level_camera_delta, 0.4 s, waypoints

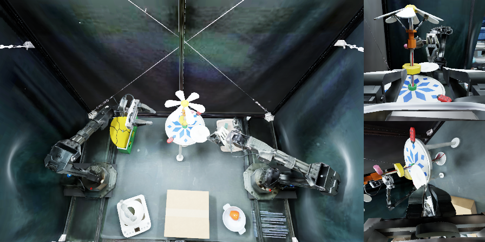R 146 965 368, -68 63 37, 54 77 -33, 5. L -136 897 450, 98 -8 -19, -19 -1 -98, 54. Camera 1250, 1 90 43, 100 -1 0

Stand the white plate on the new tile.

R494516517507500497495 L500500500500500500501
